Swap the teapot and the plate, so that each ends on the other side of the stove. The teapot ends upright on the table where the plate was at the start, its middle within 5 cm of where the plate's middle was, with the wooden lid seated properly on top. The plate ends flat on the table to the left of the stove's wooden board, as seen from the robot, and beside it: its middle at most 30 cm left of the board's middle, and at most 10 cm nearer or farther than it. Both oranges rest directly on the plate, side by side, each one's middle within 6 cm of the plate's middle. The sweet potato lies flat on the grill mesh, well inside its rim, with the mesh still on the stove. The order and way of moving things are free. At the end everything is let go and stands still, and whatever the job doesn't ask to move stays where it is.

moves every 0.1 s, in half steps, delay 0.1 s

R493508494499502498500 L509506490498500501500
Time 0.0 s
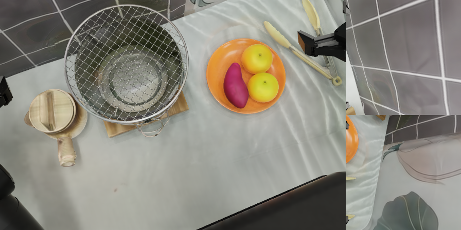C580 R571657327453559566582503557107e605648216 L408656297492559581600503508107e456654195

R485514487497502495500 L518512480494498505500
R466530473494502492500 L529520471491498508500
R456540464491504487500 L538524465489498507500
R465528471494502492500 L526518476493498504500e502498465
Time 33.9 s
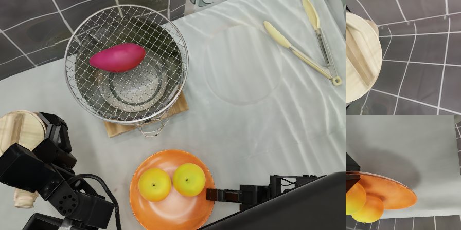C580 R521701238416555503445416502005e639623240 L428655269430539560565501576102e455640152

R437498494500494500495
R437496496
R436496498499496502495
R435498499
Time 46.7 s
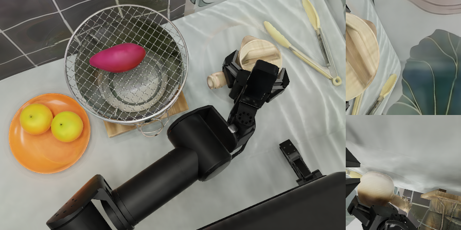C580 R567698267461529587469406517016e639623225 L553689318535538585593499462106e465650221

L484490464e466500490
L483482459
L483474459
L485468460
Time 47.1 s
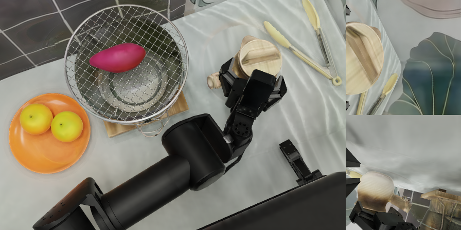C580 R567698267461529587469406517016e639623225 L550686312535539585593500462106e460650219

L486452469
L489442474
L492450485
L492464493
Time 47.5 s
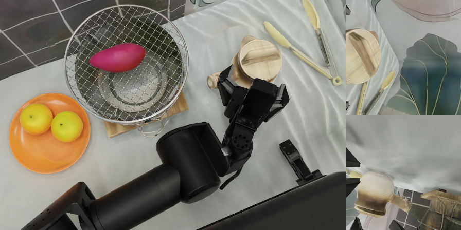C580 R567698267461529587469406517016e639623225 L548677306535539585592499462106e455650217

L492486498
L493494502
L495502503
L495502503
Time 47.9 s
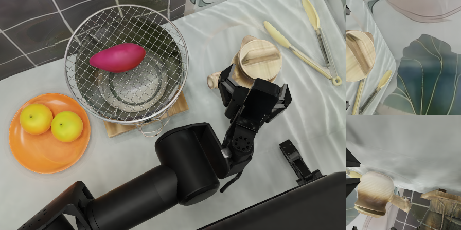C580 R567698267461529587469406517016e639623225 L548674305536539585592499462106e453650217

L495502503
L495500503
L495500503
hold
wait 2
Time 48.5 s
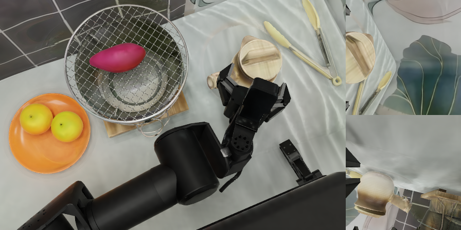C580 R567698267461529587469406517016e639623225 L547674305535539585593500462106e453650217

hold
hold
hold
hold
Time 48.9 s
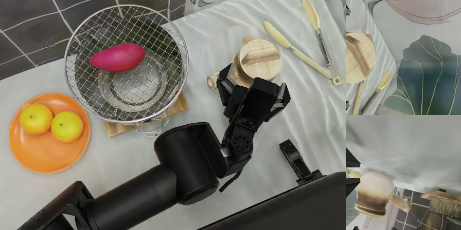C580 R567698267461529587469406517016e639623225 L547674305535539585593500462106e453650217

hold
hold
hold
hold
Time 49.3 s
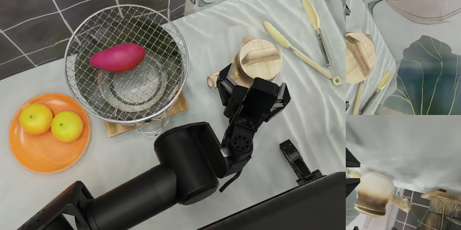C580 R567698267461529587469406517016e639623225 L547674305535539585593500462106e453650217

hold
hold
hold
hold
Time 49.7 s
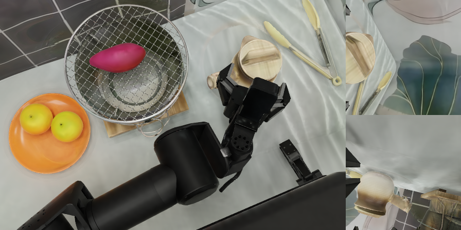C580 R567698267461529587469406517016e639623225 L547674305535539585593500462106e453650217

done
